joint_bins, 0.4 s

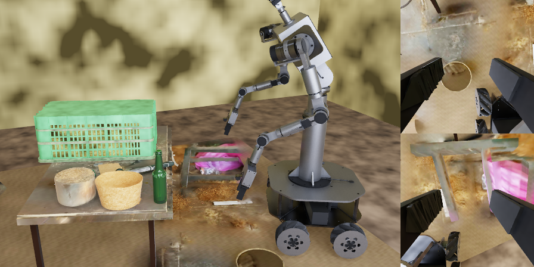R joints 117 -89 -59 -79 11 52 -10, 529 -412 -47, 34 0 -94, 0 -100 0, 72. L joints 70 102 -101 -81 12 43 -17, 445 433 -67, 32 -2 -95, -2 -100 2, 72. Base. Camera 495 2214 890, 8 -94 -34, -100 -8 0

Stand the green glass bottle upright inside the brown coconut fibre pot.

128 128 128 128 128 128 128 255 128 128 128 128 128 128 128 255 144 127 120
